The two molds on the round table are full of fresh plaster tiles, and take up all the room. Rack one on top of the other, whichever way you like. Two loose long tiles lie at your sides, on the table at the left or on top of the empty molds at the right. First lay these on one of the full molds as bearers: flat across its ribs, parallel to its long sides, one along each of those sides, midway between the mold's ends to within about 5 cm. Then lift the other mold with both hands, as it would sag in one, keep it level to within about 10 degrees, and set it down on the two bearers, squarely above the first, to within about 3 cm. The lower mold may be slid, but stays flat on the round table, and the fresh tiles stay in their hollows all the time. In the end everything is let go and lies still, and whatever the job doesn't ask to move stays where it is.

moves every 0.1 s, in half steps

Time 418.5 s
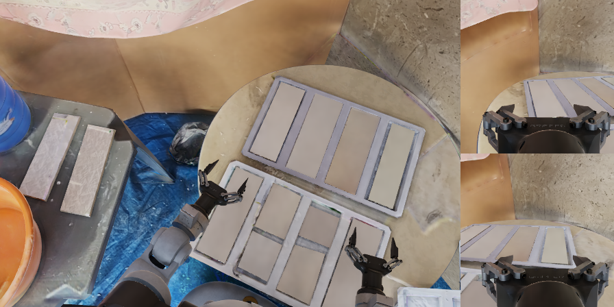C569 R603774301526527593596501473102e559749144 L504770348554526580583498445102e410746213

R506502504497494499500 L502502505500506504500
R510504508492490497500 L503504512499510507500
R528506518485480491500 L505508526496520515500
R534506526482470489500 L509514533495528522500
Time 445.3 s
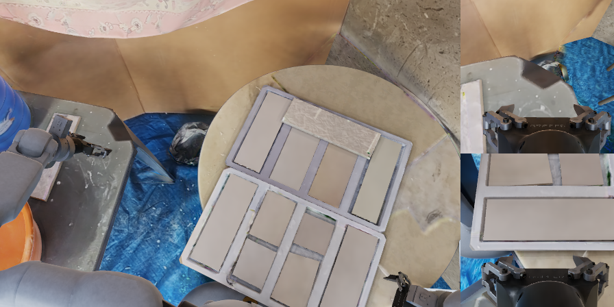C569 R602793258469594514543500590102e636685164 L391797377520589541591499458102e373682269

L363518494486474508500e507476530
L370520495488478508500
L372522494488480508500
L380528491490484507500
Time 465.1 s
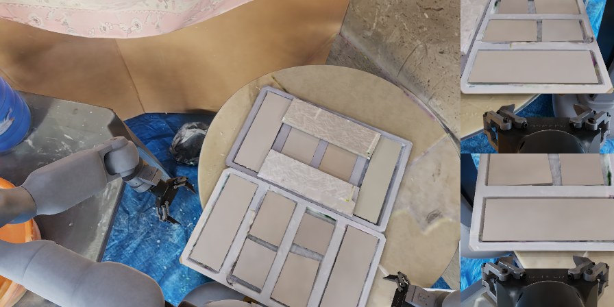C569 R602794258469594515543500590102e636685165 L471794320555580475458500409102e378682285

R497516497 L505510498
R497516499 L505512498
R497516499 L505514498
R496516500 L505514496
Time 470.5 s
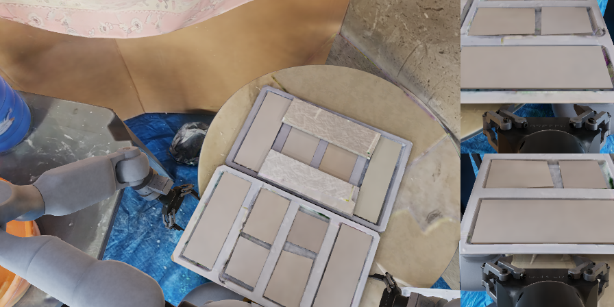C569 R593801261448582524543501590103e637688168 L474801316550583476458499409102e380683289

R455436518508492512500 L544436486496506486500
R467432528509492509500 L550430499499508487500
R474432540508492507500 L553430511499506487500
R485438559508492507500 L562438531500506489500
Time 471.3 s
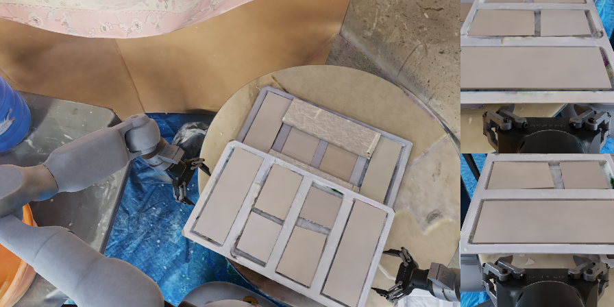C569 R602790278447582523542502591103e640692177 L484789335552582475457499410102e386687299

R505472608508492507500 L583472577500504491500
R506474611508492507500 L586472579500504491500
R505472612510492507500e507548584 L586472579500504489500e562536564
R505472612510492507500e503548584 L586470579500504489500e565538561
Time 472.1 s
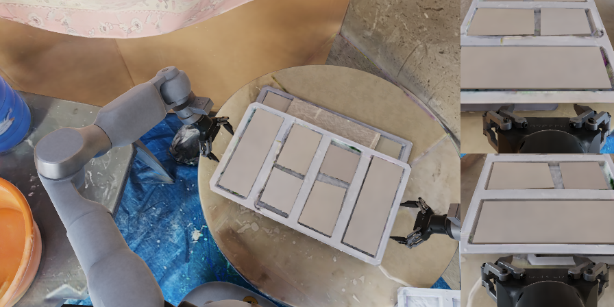C569 R620789313447582524543501591103e642705208 L502789369551582475456499410102e411696322

R499472608510492507500 L589470571501504488500
R495476601510492507500 L589472565499504487500
R494480599510494507500 L589474561501504487500
R486486590508492507500 L581482549501504488500
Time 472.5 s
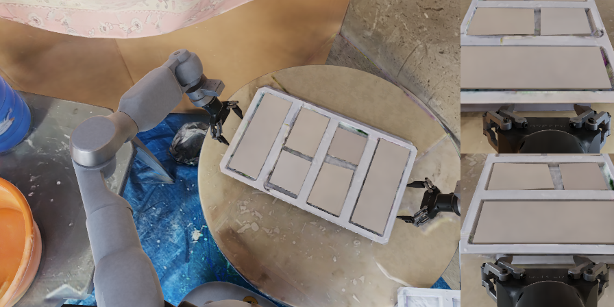C569 R628790327447581524542501591103e639708225 L509791383551582475457499410102e427700329

R482490583507492506500 L578486542500504489500
R476498568507494506500 L575490530499504487500
R472502559509494505500 L570496519501504487500
R464504547508494507500e481498546 L562500505499504487500
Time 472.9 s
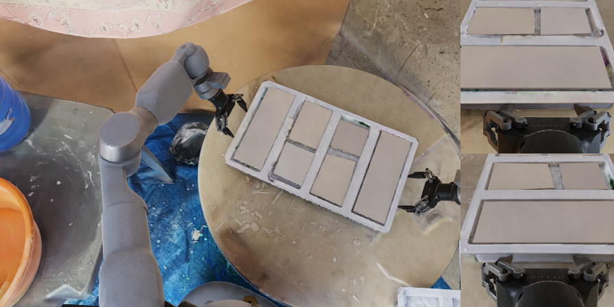C569 R631795334447581524542501591103e634709236 L512795391551583475457500410102e438703332

R463504539508494507500e484498538 L558500498499504487500
R468500530507494506500 L551498497499502487500
R470496527507496506500 L544496495499502487500
R474496520508496507500 L534492498500502489500
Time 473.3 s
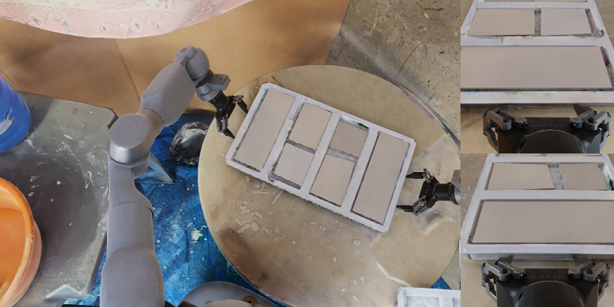C569 R632799335447581524543501590103e632710240 L513799392552582475457500410102e442706333

R480498514505496506500 L526492499499500492500
R482494513504498505500 L522494499499500492500
R484492514504498505500 L517496499499500494500
R484492514504498505500 L517494499e508492503
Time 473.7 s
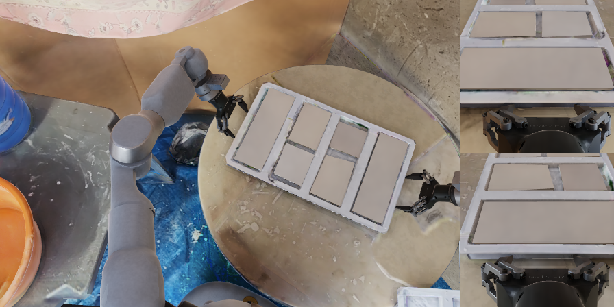C569 R632799335445580525543501590103e632710240 L514799392554580474457500410102e443706333

R484492514 L517492499e509490505
R483492512e500492504 L517492499
R483492512e502492504 L517492499
R485492511 L517492499
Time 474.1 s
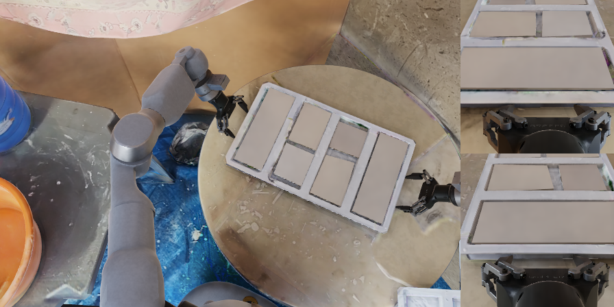C569 R632800335445580525543501590103e632710241 L514799392554580474457500410102e444705333

R485490511 L517492499
R483490512 L517492499
R484490514 L517492499
R489492509 L511492500
R494494507 L505494502
R506492499503500501500 L493492508499498498500
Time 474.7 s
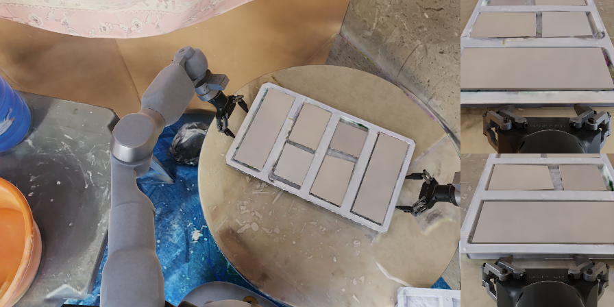C569 R632800335445579525542501591103e632709241 L514799392554580474457500410102e443705333

R516490493499502498500 L481490511501498502500
R525470482498500495500 L467472510502498505500
R530454473497500493500 L459454507503498507500
R525430467499500492500 L459432497503500507500
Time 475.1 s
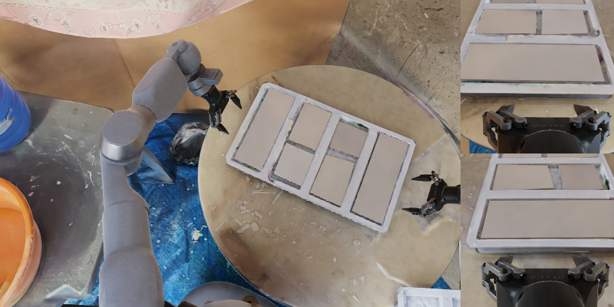C569 R636793331448582524543501590103e635705236 L506793394551583476459500409102e438700333

R519418459498498490500 L463420486503502507500
R511428466499498492500e531442451 L474430486504502505500
R505446478e519452469 L484450485503502503500e461458491
R502478486 L495478489e483474497
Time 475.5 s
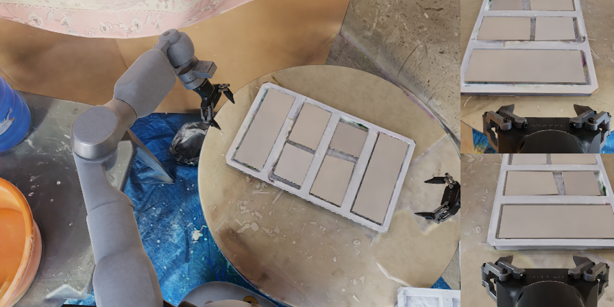C569 R639781326451584523543500590103e640697227 L501781392548585478458500409102e428692331

R502492495 L498492496
hold
hold
hold
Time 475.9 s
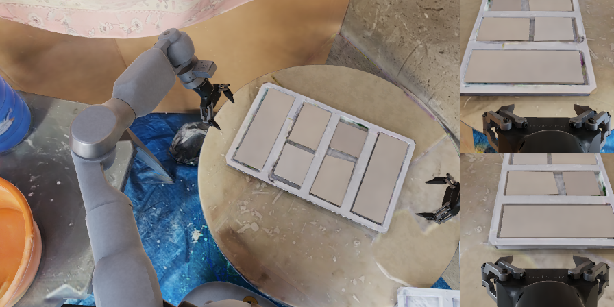C569 R639781325451584523543500590103e641696227 L501781392548585478458500409102e427691331

hold
hold
hold
hold
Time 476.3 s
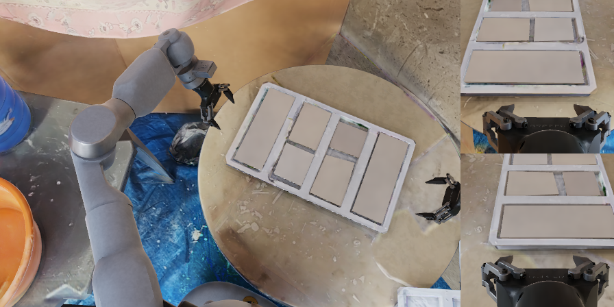C569 R639781325451584523543500590103e641696227 L501780392548585478458500409102e427691331

hold
hold
hold
hold
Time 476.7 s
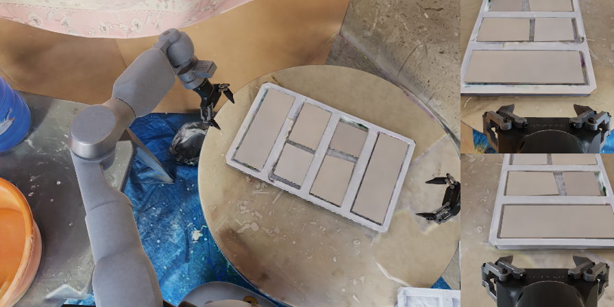C569 R639781325451584523543500590103e641696227 L501780392548585478458500409102e427691331

hold
hold
hold
hold
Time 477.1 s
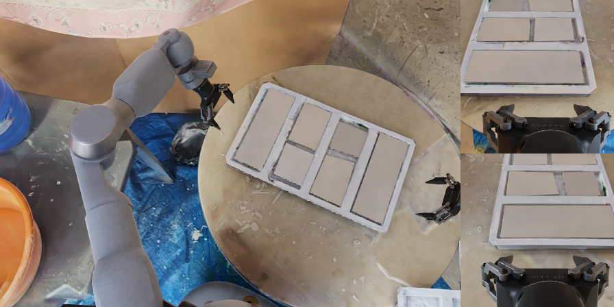C569 R639781325451584523543500590103e641696227 L501780392548585478458500409102e427691331

done
